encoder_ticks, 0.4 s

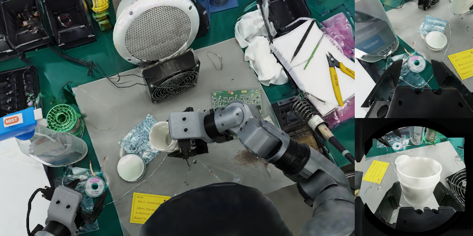R joints -34 -28 27 -19 1 44 58, 244 1 63, 12 75 -65, 99 -17 -1, 59. L joints 24 52 9 -21 -29 14 -35, 195 197 29, 59 -52 -62, -65 -76 1, 61. Camera 113 26 714, 25 -8 -96, -29 -96 0
1657,1725,2352,1836,2056,2545,2711,59,2317,2642,2154,1807,1723,2207,1654,61

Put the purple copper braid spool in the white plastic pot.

1657,1725,2352,1836,2056,2545,2711,18,2281,2610,2101,1884,1769,2151,1646,58
